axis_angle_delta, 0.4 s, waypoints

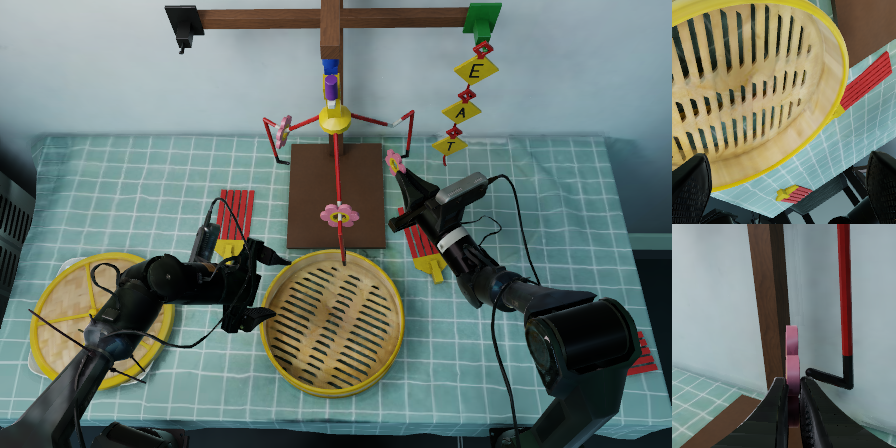R 433 -119 191, 87 50 0, 50 -87 -8, 6. L 240 99 184, 21 -58 -79, 84 -31 45, 78. Camera 0 -10 949, 41 1 -91, 0 -100 -1

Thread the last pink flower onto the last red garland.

right position: 1.1 0.8 -0.1; rotation: -0.38 0.90 -0.20 0.8; gripper: 0.0
left position: 0.0 0.0 0.0; gripper: 7.8
